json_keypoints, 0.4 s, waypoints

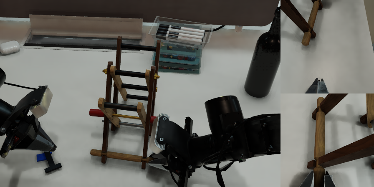R 393 -47 26, 14 81 -57, 99 -8 13, 13. L 375 170 72, -6 -76 -64, -97 -11 21, 0. Camera -28 -56 625, 72 7 -69, 10 -100 0
{"right": {"points": [376.6, -143.6, 94.6, 376.8, -45.3, 23.8, 409.8, -47.9, 28.2]}, "left": {"points": [381.8, 262.1, 149.5, 365.0, 169.3, 74.6, 384.4, 171.4, 70.3]}}

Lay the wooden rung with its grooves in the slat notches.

{"right": {"points": [376.5, -144.2, 94.5, 370.3, -45.4, 23.0, 415.4, -48.9, 28.7]}, "left": {"points": [387.2, 257.8, 157.1, 361.9, 170.1, 77.3, 392.7, 180.2, 64.1]}}
